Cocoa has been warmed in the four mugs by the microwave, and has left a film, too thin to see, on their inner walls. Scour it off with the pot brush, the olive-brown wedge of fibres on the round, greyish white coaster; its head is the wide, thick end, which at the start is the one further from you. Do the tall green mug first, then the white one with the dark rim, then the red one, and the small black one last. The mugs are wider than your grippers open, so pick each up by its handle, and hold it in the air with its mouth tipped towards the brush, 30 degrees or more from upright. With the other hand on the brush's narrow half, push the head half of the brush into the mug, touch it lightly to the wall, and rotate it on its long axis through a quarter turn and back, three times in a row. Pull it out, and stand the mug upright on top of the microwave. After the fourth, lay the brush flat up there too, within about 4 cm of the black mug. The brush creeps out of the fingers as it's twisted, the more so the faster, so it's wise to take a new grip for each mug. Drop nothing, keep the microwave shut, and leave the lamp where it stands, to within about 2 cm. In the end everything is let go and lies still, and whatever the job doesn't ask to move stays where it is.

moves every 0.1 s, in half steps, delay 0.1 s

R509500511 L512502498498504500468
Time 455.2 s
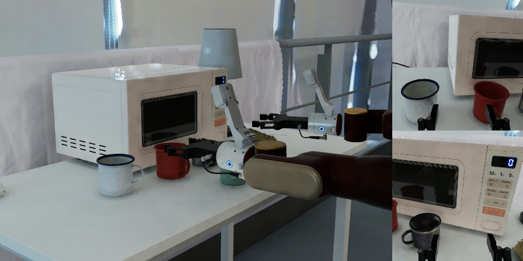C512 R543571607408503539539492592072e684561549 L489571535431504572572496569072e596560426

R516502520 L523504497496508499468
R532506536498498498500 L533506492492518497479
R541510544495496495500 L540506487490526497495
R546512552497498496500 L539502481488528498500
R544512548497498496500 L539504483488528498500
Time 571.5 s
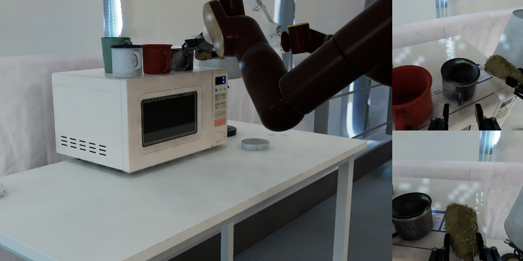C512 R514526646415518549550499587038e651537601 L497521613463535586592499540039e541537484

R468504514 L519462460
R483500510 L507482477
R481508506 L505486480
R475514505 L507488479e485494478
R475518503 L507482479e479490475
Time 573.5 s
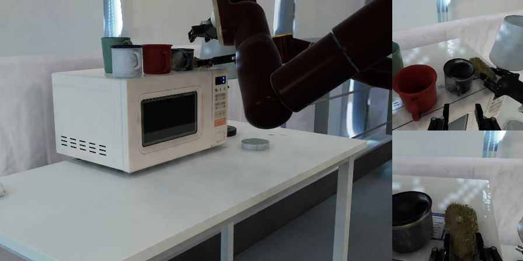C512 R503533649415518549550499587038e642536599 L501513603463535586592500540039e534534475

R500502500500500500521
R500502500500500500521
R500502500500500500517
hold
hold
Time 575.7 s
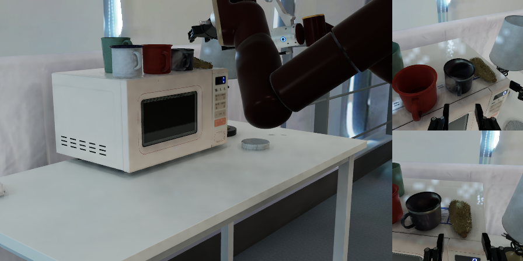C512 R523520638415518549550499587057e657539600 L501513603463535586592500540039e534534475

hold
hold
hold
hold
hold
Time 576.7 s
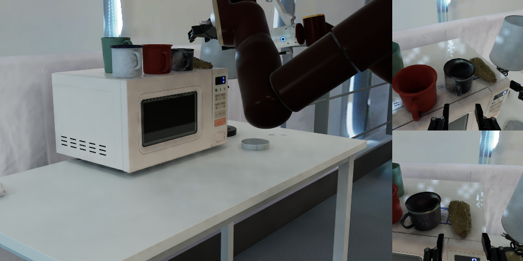C512 R523519638415518549550499587057e657539600 L501513603463535586592500540039e534534475

hold
hold
hold
hold
hold
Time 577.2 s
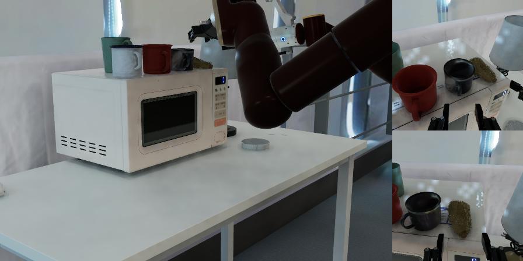C512 R523519638415518549550499587057e657539600 L501513603463535586592500540039e534534475

done
